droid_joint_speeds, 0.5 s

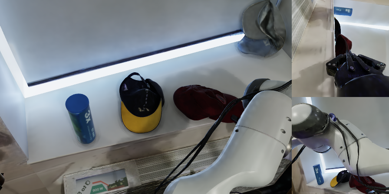R joints -43 66 -25 -99 87 58 -76, 426 -280 51, 65 75 14, -10 -9 99, 4. Camera -148 188 970, 63 -13 -77, -20 -98 1

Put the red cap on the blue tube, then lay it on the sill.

[0.00, 0.00, 0.00, 0.00, 0.00, 0.00, 0.00, 1.00]
